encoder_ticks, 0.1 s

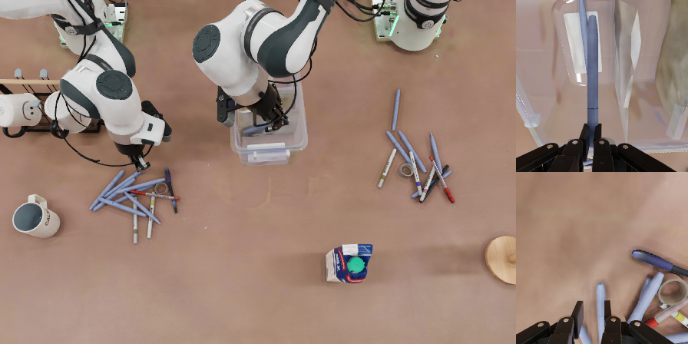R joints -3 20 28 -136 -40 149 -68, 454 -320 40, 10 -15 -98, 78 62 -1, 26. L joints -82 36 33 -91 -2 101 41, 388 90 168, -3 44 -90, -100 -1 3, 9. Camera 860 38 1059, -35 -1 -94, 1 100 -2
2017,2273,2369,502,1591,3741,1271,26,1117,2455,2420,1007,2020,3195,2513,9

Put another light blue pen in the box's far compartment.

2024,2289,2362,512,1581,3752,1285,26,1132,2540,2416,1081,2016,3166,2484,0
